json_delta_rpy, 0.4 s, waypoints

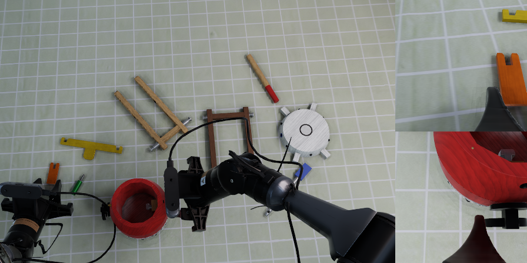R 240 71 80, 0 50 -87, 100 4 2, 47. L 303 356 21, 81 -10 -58, -12 -99 1, 37. Camera -5 42 1074, 37 -2 -93, -4 -100 0

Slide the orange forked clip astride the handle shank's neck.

{"right": {"position": {"x": 0.0, "y": 0.1, "z": 0.0}}, "left": {"position": {"x": 11.5, "y": 0.5, "z": -9.8}, "rotation": {"roll": 0.6, "pitch": -0.6, "yaw": -0.6}, "grip": 0.38}}
